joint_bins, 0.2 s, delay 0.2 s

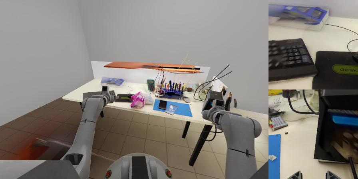R joints -86 3 25 -131 0 -69 -4, 309 -499 102, 75 -40 -53, -47 -88 0, 28. L joints 68 0 0 -103 1 55 1, 508 233 129, 89 2 -45, 1 -100 -1, 119. Base. Camera -243 26 587, 89 0 -46, -1 -100 -1

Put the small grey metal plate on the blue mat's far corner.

128 128 128 128 128 128 128 60 128 128 128 128 128 128 128 253 135 132 131
